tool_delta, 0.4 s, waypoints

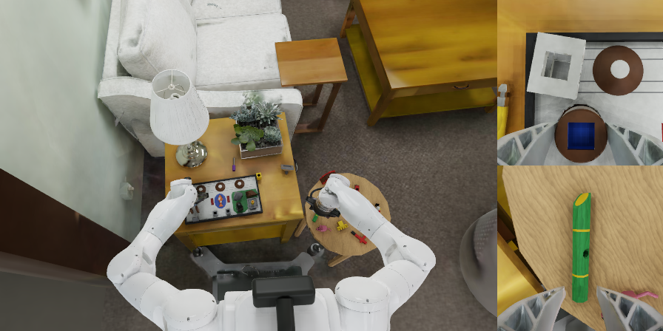R 284 1374 377, 0 100 1, 87 1 -49, 33. L -249 1391 447, -4 97 25, 99 0 15, 37. Camera 1433, -1 92 40, 100 1 0

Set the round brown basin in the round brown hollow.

R500500500500500500499 L499500503500500500489
